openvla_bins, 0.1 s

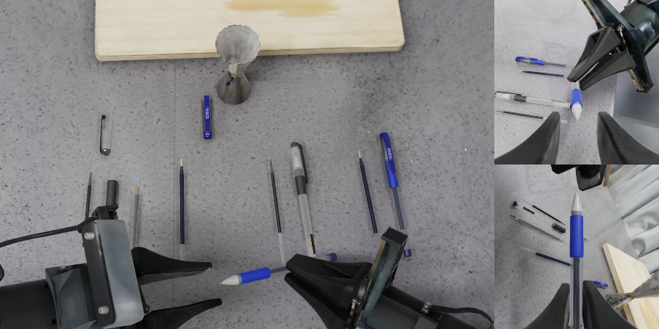R 50 103 611, -84 -40 38, 19 -86 -47, 9. L -40 107 561, 86 -7 51, 25 92 -30, 25. Camera 718, 6 -30 -95

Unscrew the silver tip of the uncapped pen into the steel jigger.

128 128 128 128 128 128 0 132 128 130 128 129 128 65
